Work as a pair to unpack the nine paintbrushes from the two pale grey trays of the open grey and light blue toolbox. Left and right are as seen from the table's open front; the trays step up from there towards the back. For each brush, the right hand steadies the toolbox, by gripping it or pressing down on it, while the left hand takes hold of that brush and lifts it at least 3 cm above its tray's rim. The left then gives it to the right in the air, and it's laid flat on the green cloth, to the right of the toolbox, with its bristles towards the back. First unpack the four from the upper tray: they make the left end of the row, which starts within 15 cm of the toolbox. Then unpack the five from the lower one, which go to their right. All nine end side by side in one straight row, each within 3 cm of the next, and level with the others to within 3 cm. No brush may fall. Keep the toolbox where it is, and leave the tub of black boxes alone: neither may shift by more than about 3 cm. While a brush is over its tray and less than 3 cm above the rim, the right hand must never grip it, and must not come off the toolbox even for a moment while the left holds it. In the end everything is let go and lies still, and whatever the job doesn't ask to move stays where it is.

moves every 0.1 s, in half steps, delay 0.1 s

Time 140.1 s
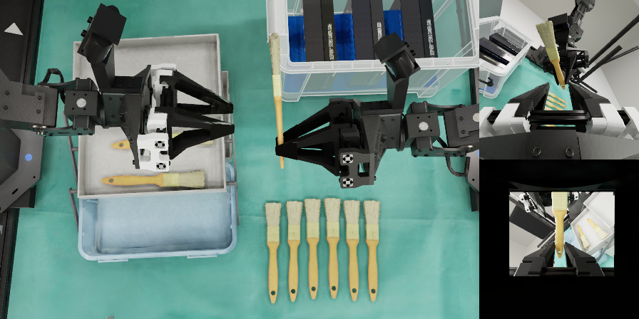C579 R509638281402518495511578562013 L493630288598517500510442419035

R552526465474494464490 L462522499514504543500
R553528464474494464490 L465516499516504542500
R555530462474496462490 L465516499514506541500
R555534460476496460490 L465516499514506541500
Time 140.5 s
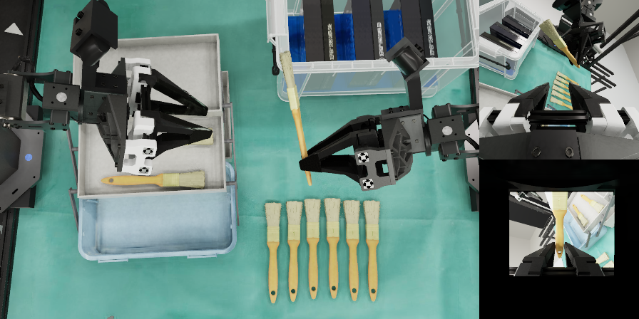C579 R517641276407534489525584548013 L487632288592539500520452414035

R555534454478496460490 L465516499513506542500
R556532451478496460490 L466518501513508542500
R554530450478498460490 L466518498514510541500
R554532450480500459490 L466518498512510540500
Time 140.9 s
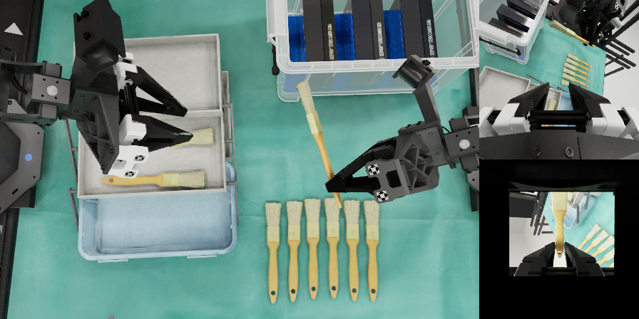C579 R526647269417554482545582536013 L480634288580559500525466410035

R554534447483498459490 L466520498512510540500
R554538447486498459490 L466524498510510542500
R555540444487500458490 L467526499510510542500
R555544444490502455490 L467526499510512542500
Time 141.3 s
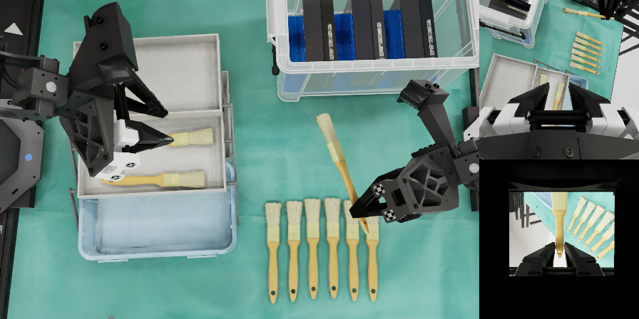C579 R537653260434571475567570524013 L473637287563578500525479405035

R555550444494502454490 L467526499510512542500
R536534463498500470490 L477520499504508529500
R536538463500502470490 L479520497504508529500
R541546459501504465490 L476522497505510533500
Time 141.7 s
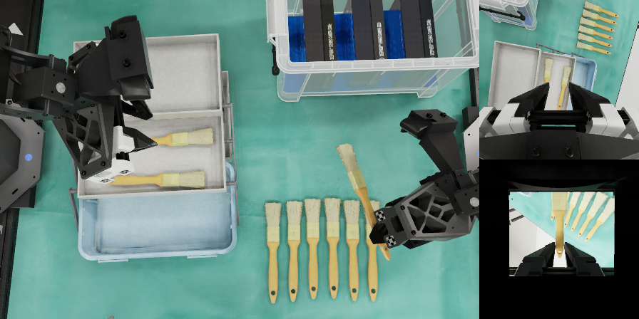C579 R544659253449582474580556520013 L468639287549587499521487403035

R533538465502502472490 L482520500505506527500
R535542464506504471490 L479520500504508529500
R539550463506508465490 L475524498505512533500
R533540468506504473490 L480522499504508526500
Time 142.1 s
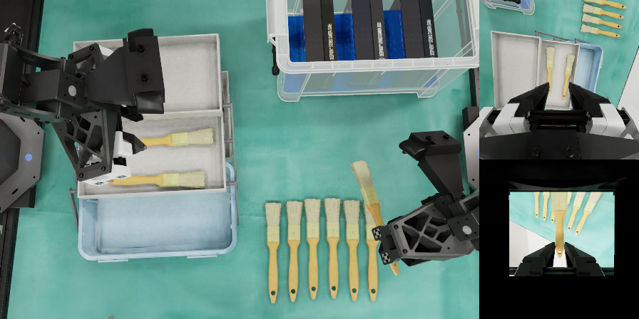C579 R549666247463590477590541516013 L464642287534594499516494402035

R532544469509506474490 L477522499504508529500
R535554467512512468490 L473524497504512534500
R541568464517516461490 L465534496504512534500
R539572466519518462490 L462536496502510530500
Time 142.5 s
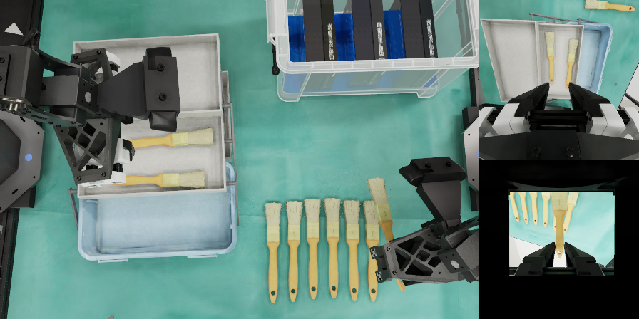C579 R554674242479596483597523511013 L460645286518598500510498400035

R533574474522520467490 L472528498502506520500
R527570479520518472490 L482524500501502513500
R521552487517514480490 L489518499501500510500
R515544492512506487490 L490516501499498508500
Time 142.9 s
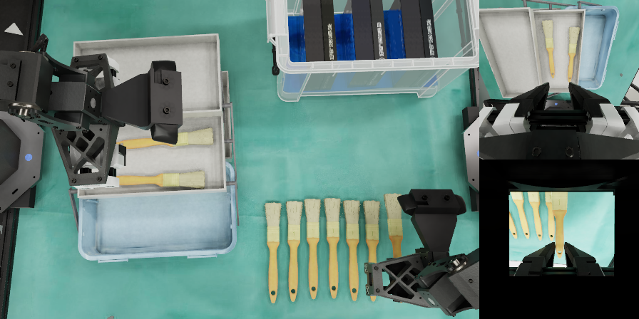C579 R559686237495600495600505499013 L457647286511599500505499400035

R512540495506502492490 L491514502501498507500
R511538498505500496490 L493514501501498507500
R513532497 L493512501500498506500
R515530502505500496490 L496508501
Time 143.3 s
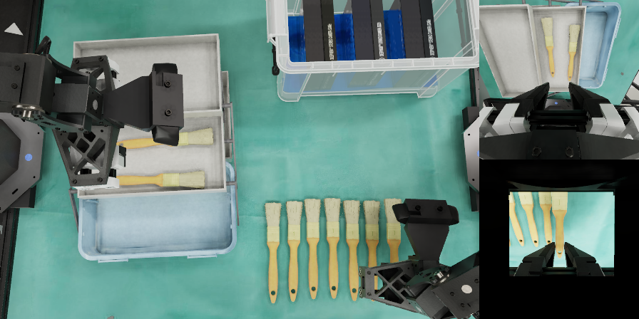C579 R559692236498600498600502497013 L456648286509600500505500400035

R518522505505500493490 L498504501
R517520507505500493490
R517522507503500495490
R514524507
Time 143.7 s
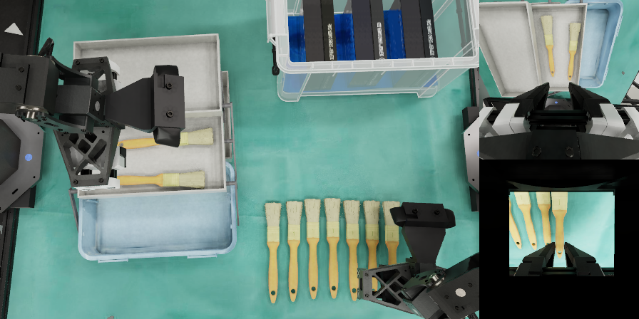C579 R559695235499600499600501496013 L456648286508600500505500400035

R515524508
R516520510
R516514510505498496490
R516510510505498496490
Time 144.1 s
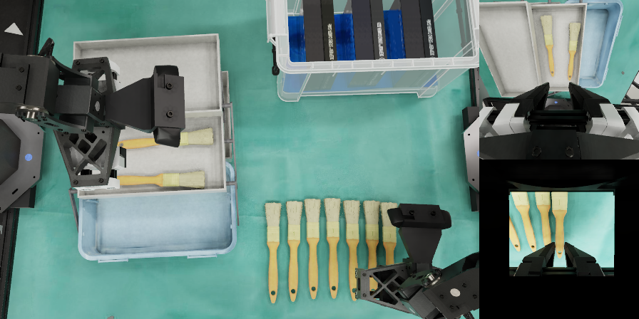C579 R559698235499600499600501496013 L456648286507600500505500400035

R516508510505498496490
R518508508505498496490
R518508508503500495490
R514506507
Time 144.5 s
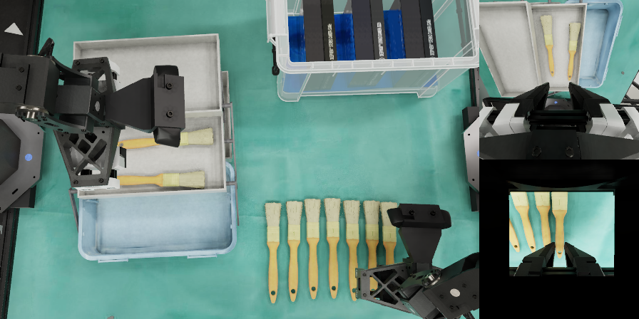C579 R559698235499600499600501497013 L456648286507600500505500400035

R510504505
R504502502
hold
hold
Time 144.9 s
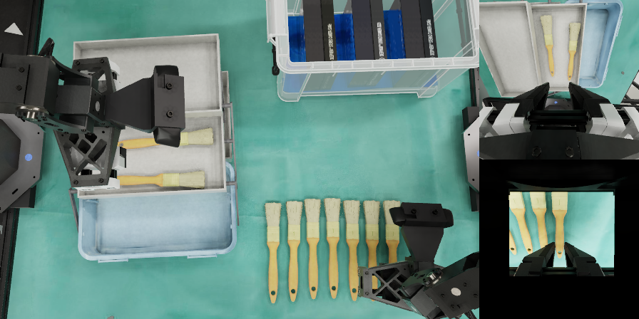C579 R560699236500600500600500497013 L456648286507600500505500400035

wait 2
R500500500500500500515
R500500500500500500515
R500500500500500500512
hold
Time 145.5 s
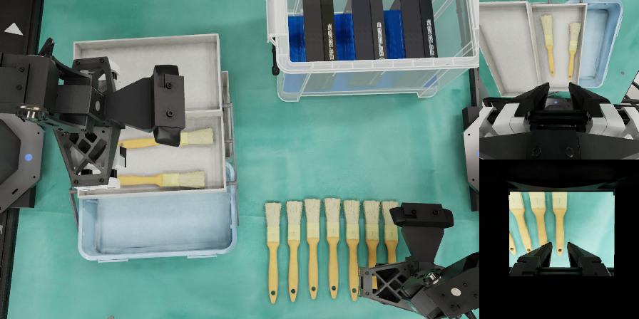C579 R561699236501600500600499497026 L456648286507600500506500400035

hold
hold
hold
R496482501 L503510500501500502489
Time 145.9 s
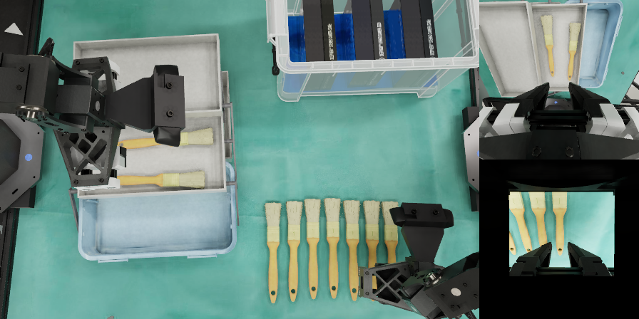C579 R561699236501600500600499497026 L456648286507600500506500400035

R490462501500498500500 L505520503501498502489
R483442499497484505500 L508532506507496505493
R470428497494472511500 L511538509511496506500
R460426500493462514513 L511544509514496509500
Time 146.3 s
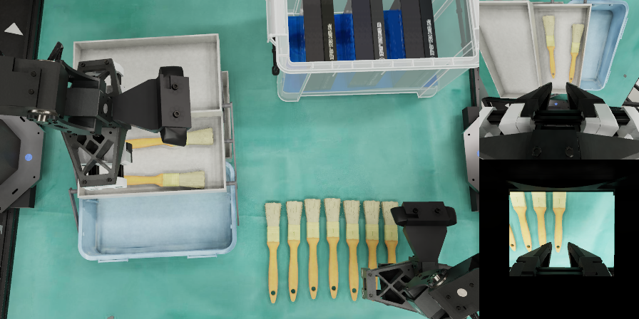C579 R561694236502600501600498504026 L457652287506600502508502400025

R452428503495462515513 L511548506516498510500
R439428506496460517508 L509552508519498510500
R432426507496460517500 L509554508521500511500
R423428509497462518500 L507552508518500508500
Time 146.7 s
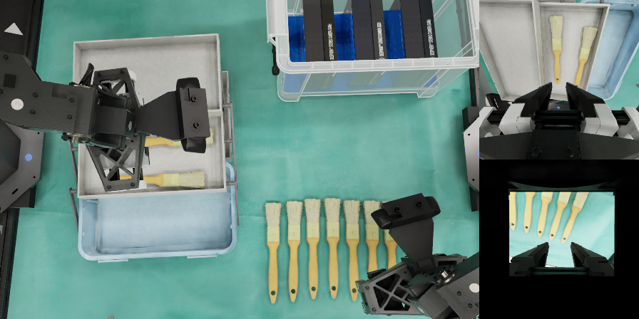C579 R555684237496600499595504530039 L459660289500599512511512401025

R419432510497464518500 L502550509515502508500
R433448509498474515500 L500536506510502505500
R429450510499476514500 L500532506505502503500
R422450508500472516500 L498532504
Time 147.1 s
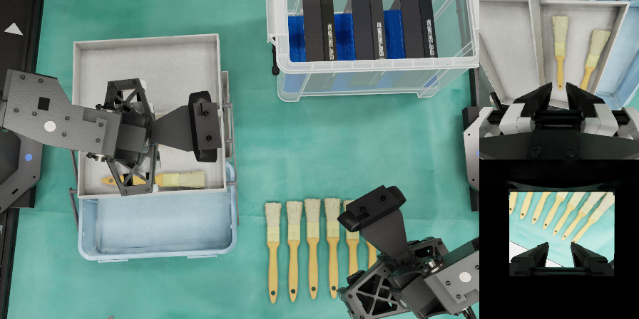C579 R545676239490599497586510550039 L459667290496598520511520403025

R427458511502476514500 L498528504
R423462512503476516500 L498526504
R416462513503472516500 L498526504
R423464512503476516500 L497522505
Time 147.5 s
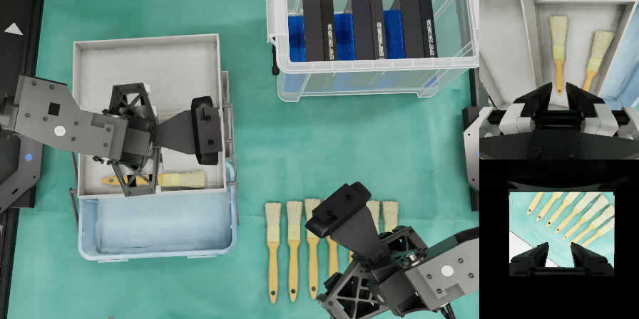C579 R534670240484599497575514564039 L459672291496598520510520403025

R417468515505476514500 L498520507
R411468514506472516500 L498520507
R424474514506476513500 L497516505
R420476515508476515500 L497516505
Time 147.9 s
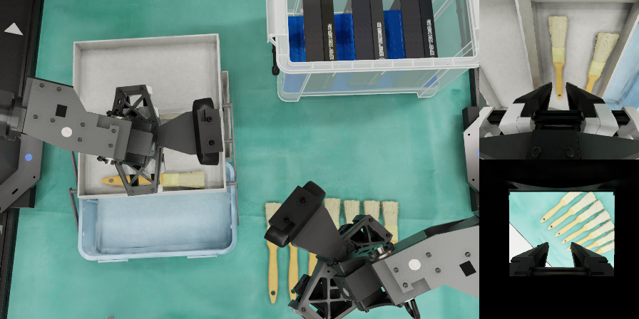C579 R523667242479598497562516577039 L459675291497598520510520403025

R411478514507470517500 L497518505
R427480514506476516500 L498514504
R423482515506474516500 L497508503
R414484514510468518500 L497504503
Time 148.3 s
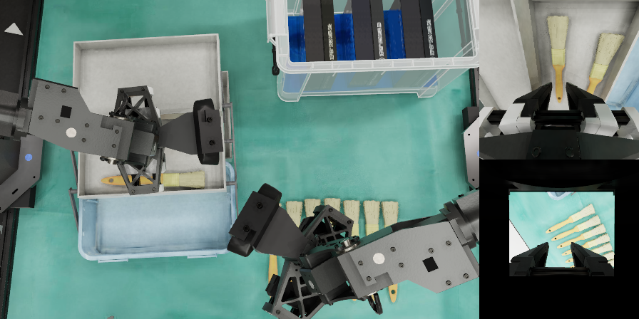C579 R512667244475597498547514587039 L459678292497598520510520403025

R407492515512464519500 L497502503
R407496515513464521500
R411504514513462521500
R416508510514460519500
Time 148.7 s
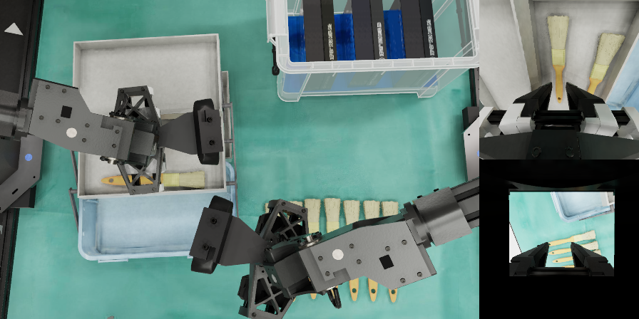C579 R499670245469595499524509597039 L459678292497598520510520403025

R421516511513462518500
R426520512513464518500
R445508511508478515500
R456506507503490513500
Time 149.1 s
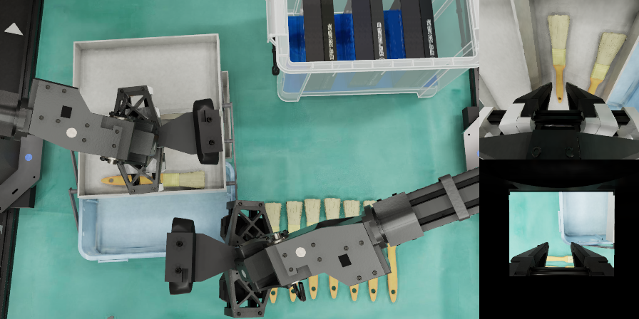C579 R489678246464593499497500600039 L459678292496598520510521403025

R460508506499496511500
R460510506501496510500
R463504506498496510500
R468492507498498510500
